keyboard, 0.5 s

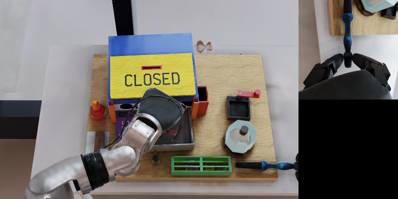R 324 845 256, -17 86 48, 2 -49 87, 18, tips -11 64 126, -11 90 123, -47 34 57. L 26 800 331, 17 98 -8, 67 -6 74, 14, tips 23 67 118, 27 87 123, 51 33 44. Camera 892, -1 89 45, 100 1 0

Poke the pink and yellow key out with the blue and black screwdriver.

R> x18 L> a2 f19 w1 e1 l1 x14
